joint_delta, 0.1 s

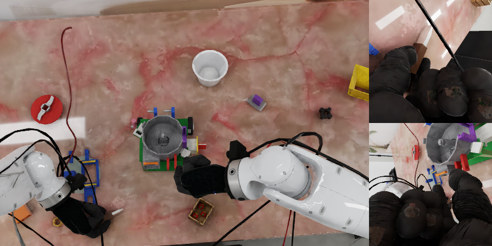R joints -55 -25 34 -130 -124 -35 -26, 333 -51 233, 51 12 -85, 24 -97 1, 23, tips 13 -128 197, 9 -164 196, 8 -122 129, 21 -120 123, 32 -118 111. L joints 28 -46 22 -69 147 35 78, 275 172 9, 17 -48 -86, -94 -34 0, 16, tips -3 128 186, -6 160 188, -1 122 126, 9 123 120, 18 125 100. Camera 79 -20 1214, 34 -3 -94, -9 -100 0

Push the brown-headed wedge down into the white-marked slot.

R500500500500500500500503t500500500i500500500 L482495535497492502483484t502503498i501497498m500500500
